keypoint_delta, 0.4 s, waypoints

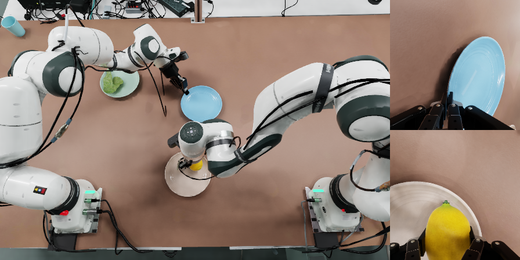R -19 988 250, 0 100 0, 81 -1 59, 60. L -59 996 604, 52 74 -44, 56 -68 -48, 5. Camera 1021, -1 93 38, 100 2 0

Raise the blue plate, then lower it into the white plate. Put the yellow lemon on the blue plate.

R501498501533499524467500475 L501501501496504501501497497
